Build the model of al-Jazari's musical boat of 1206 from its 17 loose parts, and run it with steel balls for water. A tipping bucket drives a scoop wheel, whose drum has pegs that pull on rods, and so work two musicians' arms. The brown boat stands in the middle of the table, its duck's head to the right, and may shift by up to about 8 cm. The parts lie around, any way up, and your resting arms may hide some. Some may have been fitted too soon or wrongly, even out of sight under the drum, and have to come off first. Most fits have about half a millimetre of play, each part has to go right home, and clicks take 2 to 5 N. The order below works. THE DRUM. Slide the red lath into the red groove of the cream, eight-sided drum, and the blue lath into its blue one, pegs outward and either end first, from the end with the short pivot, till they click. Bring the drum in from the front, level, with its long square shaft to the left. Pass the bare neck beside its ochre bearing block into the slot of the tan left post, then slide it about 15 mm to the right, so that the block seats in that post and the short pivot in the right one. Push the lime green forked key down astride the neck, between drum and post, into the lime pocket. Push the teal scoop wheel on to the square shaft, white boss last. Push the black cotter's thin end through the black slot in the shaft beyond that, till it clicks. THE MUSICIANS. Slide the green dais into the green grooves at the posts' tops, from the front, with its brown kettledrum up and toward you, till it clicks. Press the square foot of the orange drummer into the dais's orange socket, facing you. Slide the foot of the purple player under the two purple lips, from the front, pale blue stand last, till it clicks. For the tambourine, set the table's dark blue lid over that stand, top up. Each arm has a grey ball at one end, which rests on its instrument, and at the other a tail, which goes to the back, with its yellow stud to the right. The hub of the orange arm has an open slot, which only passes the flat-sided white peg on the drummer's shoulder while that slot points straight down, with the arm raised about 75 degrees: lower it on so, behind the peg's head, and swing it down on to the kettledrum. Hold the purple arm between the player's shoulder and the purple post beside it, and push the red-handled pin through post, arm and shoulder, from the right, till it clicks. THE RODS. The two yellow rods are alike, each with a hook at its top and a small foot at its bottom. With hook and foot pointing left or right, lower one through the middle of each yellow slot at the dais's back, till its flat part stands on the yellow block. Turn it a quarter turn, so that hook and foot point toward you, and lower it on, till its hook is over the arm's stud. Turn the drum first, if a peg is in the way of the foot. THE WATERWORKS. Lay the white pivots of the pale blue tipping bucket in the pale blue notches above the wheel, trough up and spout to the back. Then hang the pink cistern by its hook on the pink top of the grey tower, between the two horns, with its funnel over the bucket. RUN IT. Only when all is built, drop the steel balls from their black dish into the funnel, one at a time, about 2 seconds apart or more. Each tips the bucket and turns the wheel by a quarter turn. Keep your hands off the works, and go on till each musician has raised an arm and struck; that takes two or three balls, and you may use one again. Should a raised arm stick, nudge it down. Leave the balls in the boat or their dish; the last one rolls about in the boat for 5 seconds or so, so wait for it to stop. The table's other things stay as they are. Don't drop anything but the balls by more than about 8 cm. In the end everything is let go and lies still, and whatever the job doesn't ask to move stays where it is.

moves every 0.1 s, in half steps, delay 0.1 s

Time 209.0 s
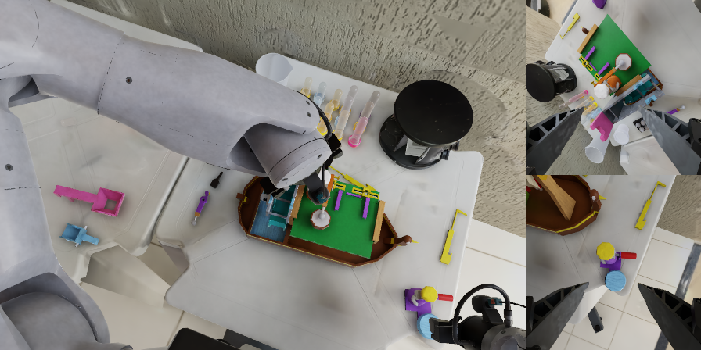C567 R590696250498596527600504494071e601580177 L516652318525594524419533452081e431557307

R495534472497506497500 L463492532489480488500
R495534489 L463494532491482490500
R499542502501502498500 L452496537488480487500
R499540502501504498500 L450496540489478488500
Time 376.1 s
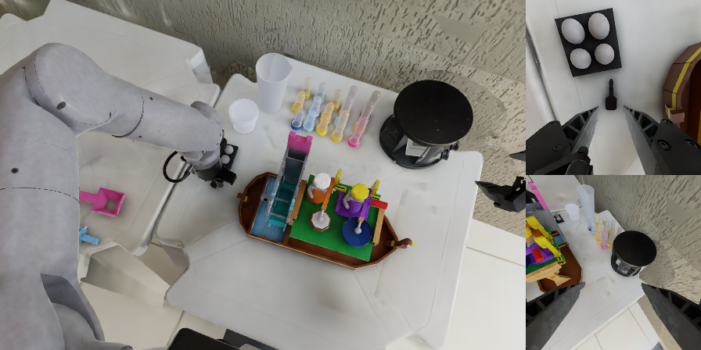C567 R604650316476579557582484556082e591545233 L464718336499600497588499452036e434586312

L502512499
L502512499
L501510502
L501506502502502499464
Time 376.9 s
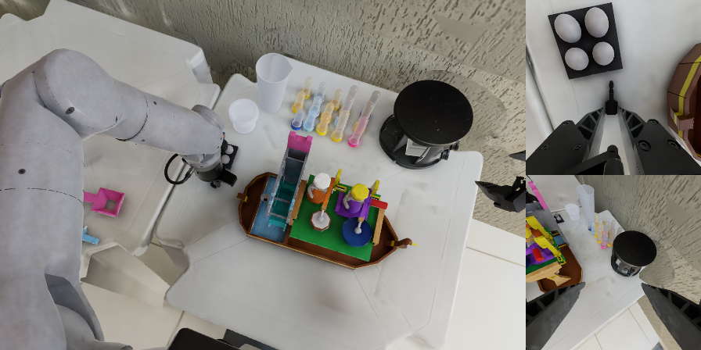C567 R604650316476579557582484556082e591544233 L464721337499600497587499451017e435588312

L499500498500500500484
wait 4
R469496493501484498500 L498482501
R439492487503468497500 L498464501
R455494493502476499500 L500470506
R457494493504478499460 L501460502499500498490
R441490488508468498460 L499444498495504497490
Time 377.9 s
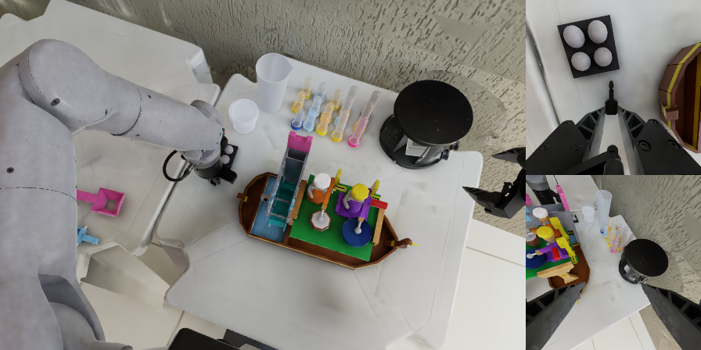C567 R595650314468578554571482568075e590543233 L465715336500600497587499451017e433584312

R454492489504476499460 L501456504
R465492493504482499478 L504454499497504495490
R456492491506478498491 L506440482492508494490
R450490490506476498500 L509426485494508491490e455458485
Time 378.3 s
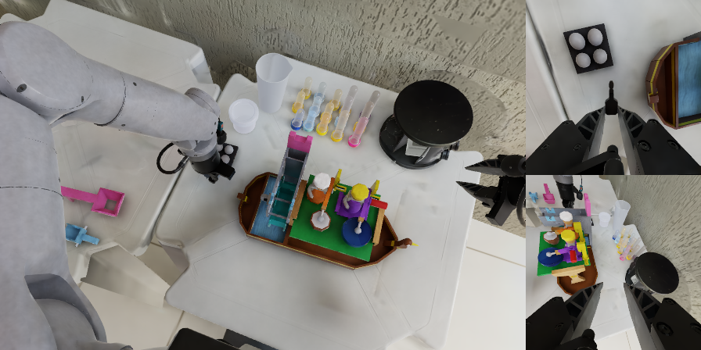C567 R586648312460576551558478578029e589542233 L465706334502600493585495448017e429577311

R468492496504484499500e500498494 L506452492497506495490e466478488
R468492496504484501500e502500493 L513456486497506495490
R456492491507480502500 L515444471492508494490
R449490488508476500500 L519432470494508491490
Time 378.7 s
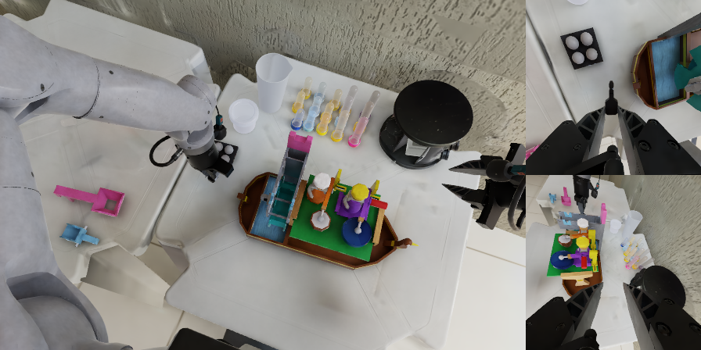C567 R578647310453574548546475585028e588541232 L466695330506599488582489444017e423571309

R467492494506486500500 L512456484497506495490
R467492494506486500500 L513460478497506495490
R456492489508478500500 L516450465494506493490
R449490488509476502500 L519440460494508491490
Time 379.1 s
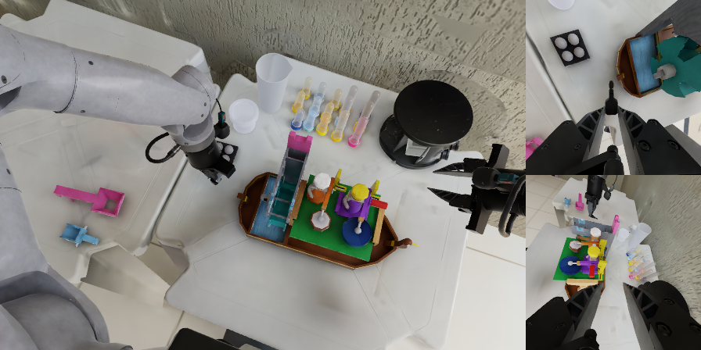C567 R570645308447572545535470589028e588540232 L470685325509598484579483441017e419565306

R467492494504486501500 L511462479497506495490
R467494492506484500500 L514462476497504495490e499470488
R456490491510478499500e508504490 L517452462494506493490e498462484
R449490488509478502500e513508486 L522442459494510493490
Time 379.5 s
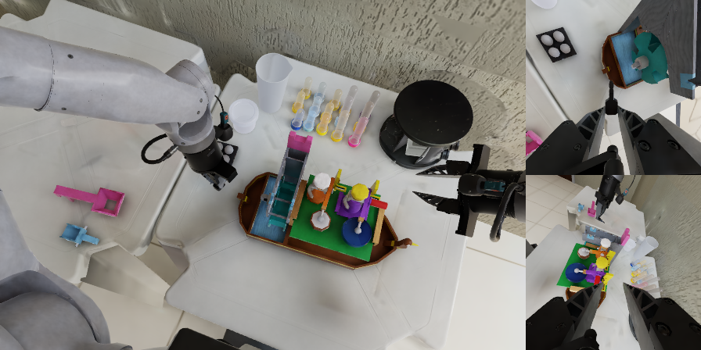C567 R562644306441569541522465591028e588540232 L473676318513597480575477438017e416560303

R467490494507488504500 L514462474497506497490
R467492494507486504500 L514464474497504495490
R458492490511480501500 L517454462494506493490
R449492488511478503500 L521446455494508491490e496460476
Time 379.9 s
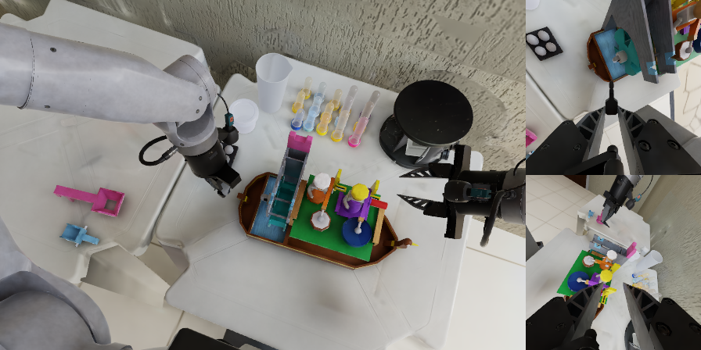C567 R554642305435566537511460591028e589541230 L476667310516596476571472436017e414554300

R466494490507486502500e517516487 L516462473498506494490e506462484
R469496492507486502500e523522484 L512462476499506496490
R458492490512482505500 L517452462496506493490
R449492488512480507500 L522444457494508491490
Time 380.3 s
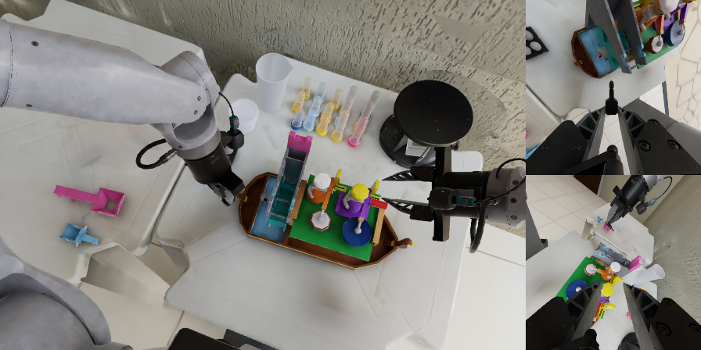C567 R546640303430563533500453588028e592543229 L479659303519594472567467433017e414548297

R467496492507488504500 L514462474496504493490e506468482
R469498492507488504500e517520494 L514460476498504492490e507464478
R458496490511482503500e521528493 L512452468497508495490
R452494490514480507500 L519442462496510493490
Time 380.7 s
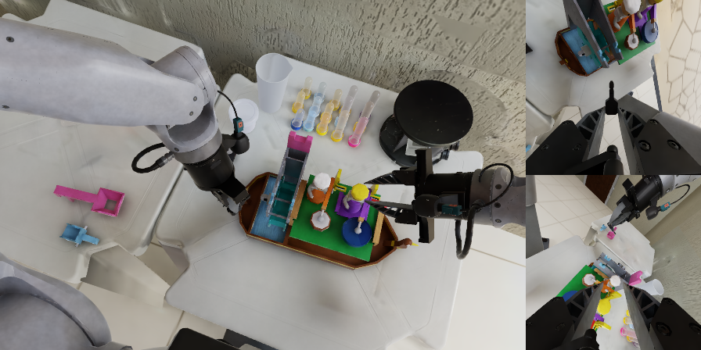C567 R538639301425559529490447584028e594546228 L483650296523592467562461432017e413542292

R469496493508488506500 L513460478498506494490
R458498490510484506500 L506482492
R437496487520474507500 L502496499e522474490
R455496487512482505500e515532502 Le530468490
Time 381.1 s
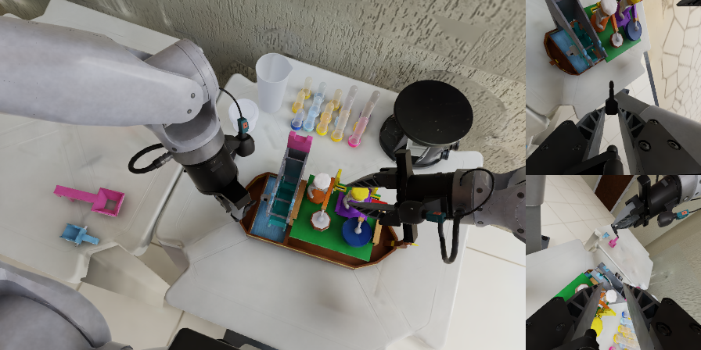C567 R529638300419554524481438576028e596550229 L485644292525590465558457431017e412539289

R458500488510482508500e516538504 L495500503
R442496492521476511500
R431502489524474512500
R431504489522474513500 Le529476492
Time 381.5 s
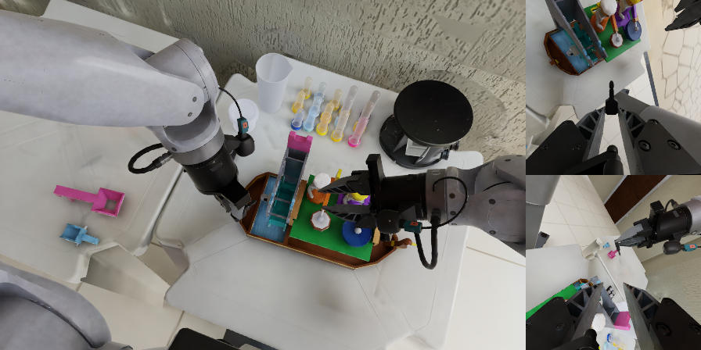C567 R520637298414548518474429565028e598556231 L485644292524591466559458431017e415536288

R459506492510484508500 Le535470491
R466508494510486506500 L495502505
R462508496517484508500
R459508494515484509500e500540523
